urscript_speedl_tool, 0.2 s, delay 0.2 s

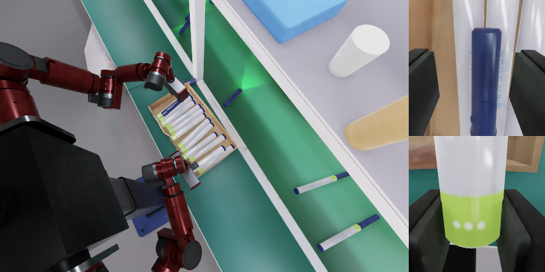R -58 870 96, 2 100 2, 58 0 -81, 25. L -120 849 464, 5 100 5, 69 0 -72, 39. Camera 940, 2 96 29, 100 -2 0

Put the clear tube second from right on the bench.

speedl(in_tool([0.000, 0.032, -0.042, 0.00, 0.00, 0.00]), a=5) # right
rq_move(204) # right
speedl(in_tool([0.000, 0.000, 0.000, 0.00, 0.00, 0.00]), a=5) # left
rq_move(132) # left
